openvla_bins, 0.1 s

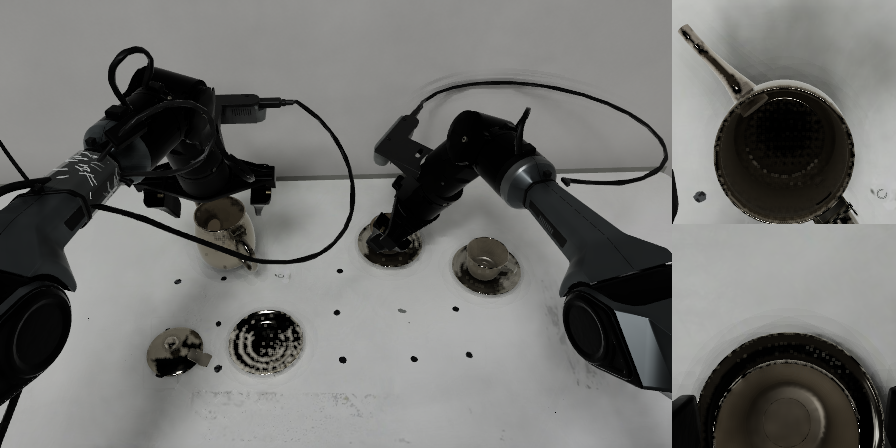R 74 0 793, -43 41 81, 51 -63 59, 76. L -154 -25 728, 0 42 91, 100 -3 1, 99. Camera 620, -2 -69 -72

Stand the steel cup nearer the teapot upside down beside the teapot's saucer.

128 128 128 128 128 128 193 128 128 128 128 128 128 255
